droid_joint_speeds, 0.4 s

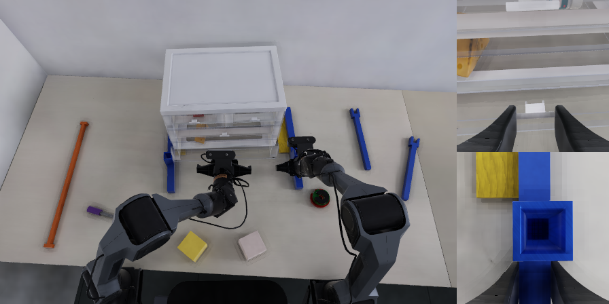R joints 6 112 -56 -6 19 12, 382 -216 19, 33 3 -94, 11 -99 0, 22. L joints -57 121 -62 -86 -42 45, 384 23 68, 81 2 -58, 3 -100 1, 29. Camera 10 -6 937, 41 2 -91, 5 -100 0

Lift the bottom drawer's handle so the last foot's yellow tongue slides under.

[0.00, -0.02, 0.01, -0.01, -0.02, 0.03, 1.00, -0.01, 0.01, -0.01, -0.01, -0.01, 0.01, 1.00]
